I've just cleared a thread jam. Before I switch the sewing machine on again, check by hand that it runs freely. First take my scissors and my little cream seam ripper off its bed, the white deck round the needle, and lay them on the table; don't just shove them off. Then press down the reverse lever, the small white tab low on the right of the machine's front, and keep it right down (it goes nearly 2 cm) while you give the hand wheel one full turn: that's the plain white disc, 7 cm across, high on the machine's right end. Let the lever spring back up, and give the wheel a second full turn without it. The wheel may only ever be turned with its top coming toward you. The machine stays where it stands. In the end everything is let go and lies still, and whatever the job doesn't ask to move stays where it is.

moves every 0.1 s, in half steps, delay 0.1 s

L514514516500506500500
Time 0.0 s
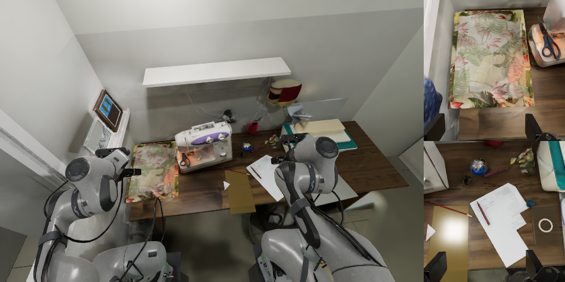C551 R579695376496590544600500508088e576645227 L399694361497589546600499508089e430646214

L529528529500510500500
L544542550500514500500
L555550564500518500500
L551546562500516500500
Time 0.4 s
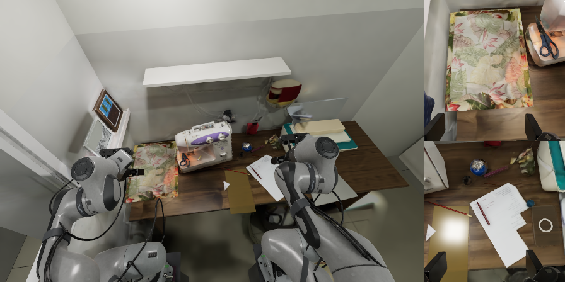C551 R579695376496590544600500508088e576645227 L403699365498589546600500504089e428643217

L551548566498514499500
L552548569499514497500
L553552575499514497500
L553556577499514497495
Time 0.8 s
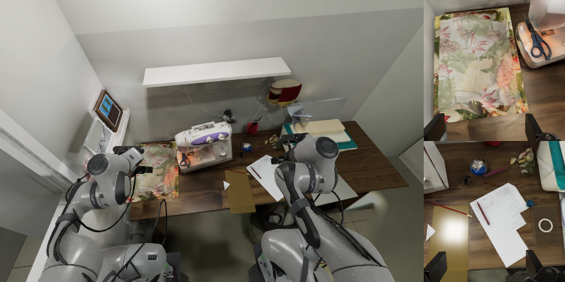C551 R579695376496590544600500508088e576645227 L409706373501589546600500497089e423635225

L554558580498514499495
L553558582498514499500
L539538563498512499500
L536538567498512499500
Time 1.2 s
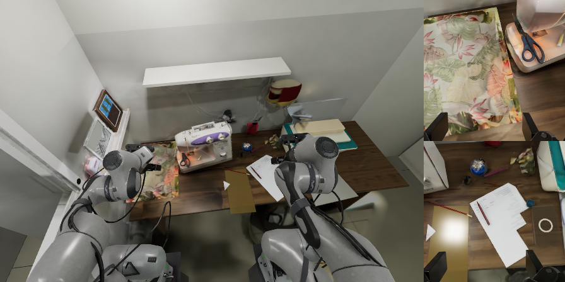C551 R579695376496590544600500508088e576645227 L416715382503589545600500492084e420627238

L538538572498512499500
L544546578499514497500
L536536564499510497500
L536542567498510499500
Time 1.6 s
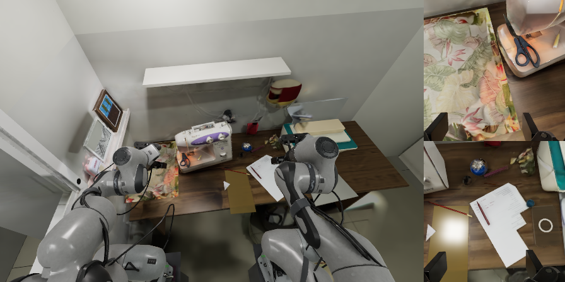C551 R579695376496590544600500508088e576645227 L421721390506590544599500487084e419622251

L536544571498512499500
L542550577501514498500
L533540565501510498500
L533546565501508498500
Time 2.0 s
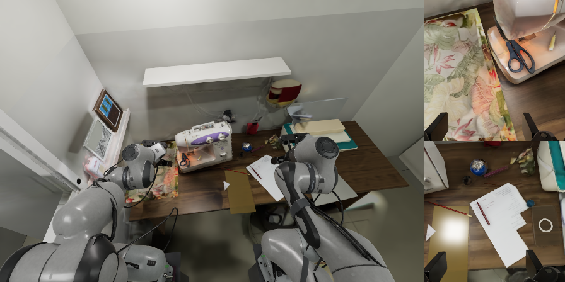C551 R579695376496590544600500508088e576645227 L426728397508590543598500482084e419619264

L535550566501508498500
L542556573503508499500
L532542559503506499500
L535548561504502500500
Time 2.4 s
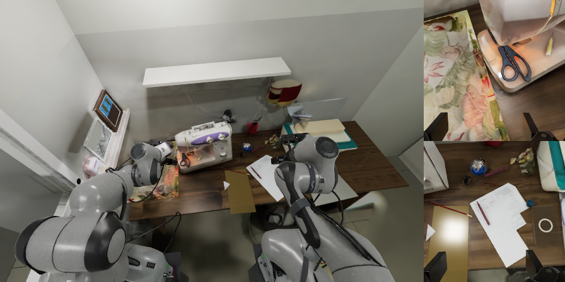C551 R579695376496590544600500508088e576645227 L431736404509590542598500479084e420618277

L537550562506500499500
L545558568508498498500
L538546554507498497500
L540550553510492499500
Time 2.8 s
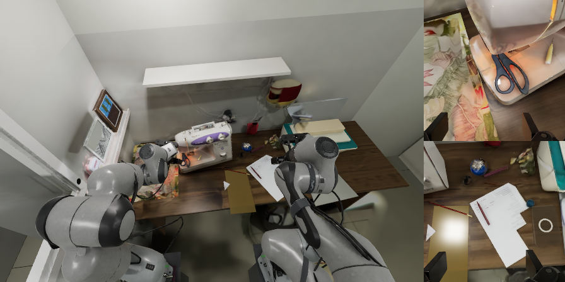C551 R579695376496590544600500508088e576645227 L437745411509589545598500481084e423620291

L544554555513484498500
L544548550513482498500
L543548545514478497500
L533534539513482498500
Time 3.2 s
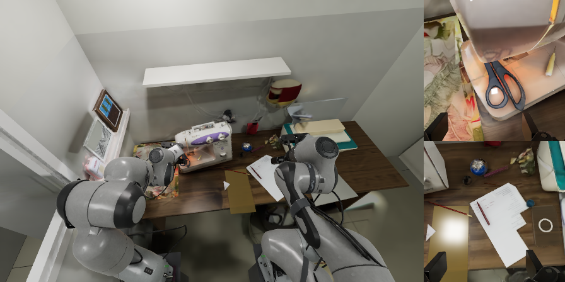C551 R579695376496590544600500508088e576645227 L442752415506586550599499489084e429623301

L531532538514478499500
L522520532512484500500
L520520533514480499500
L517520534514476499500
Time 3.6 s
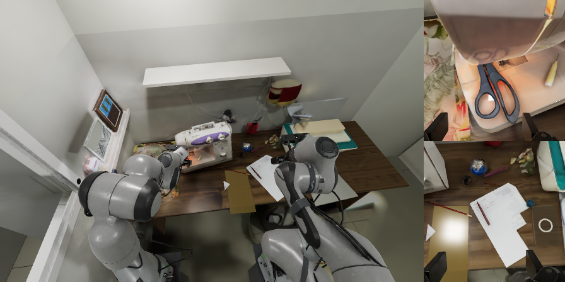C551 R579695376496590544600500508088e576645227 L446756418503584554600500495084e437626306

L512516531512478500500
L514518530512482500500
L512516531512484500500
L507514530512484500500
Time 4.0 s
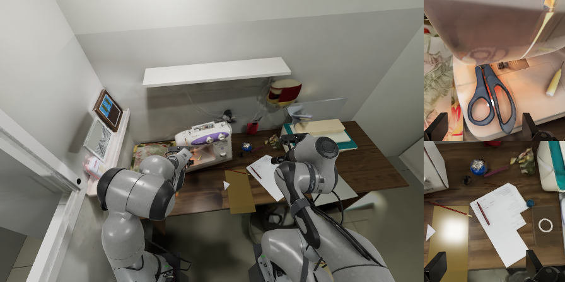C551 R579695376496590544600500508088e576645227 L448760420498582557600500504084e445629309

L502508527509486501500
L503506525507490500500
L505506526507492500500
L503506525506492499500
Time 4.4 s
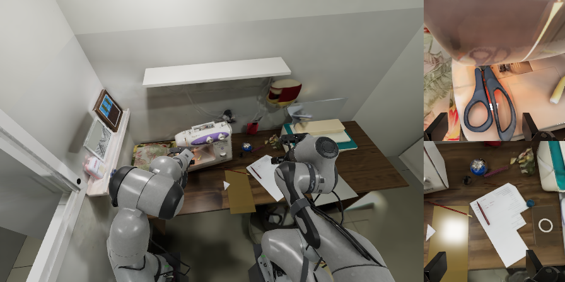C551 R579695376496590544600500508088e576645227 L448762422495581558600501508084e450632311

L503506525506492499500
L504504521506494499500
L506500518507494497500
L506498513505496496500
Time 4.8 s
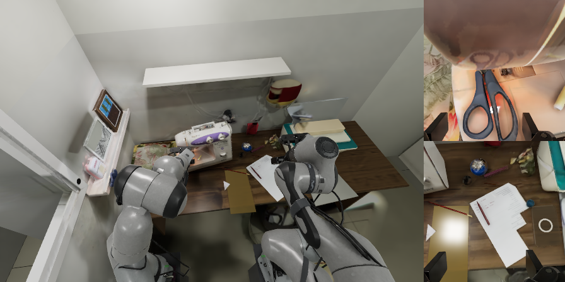C551 R579695376496590544600500508088e576645227 L447763423493581559600502509084e452634312

L507496511505496496500
L505494510504496498500
L504494512504496498500
L505496510
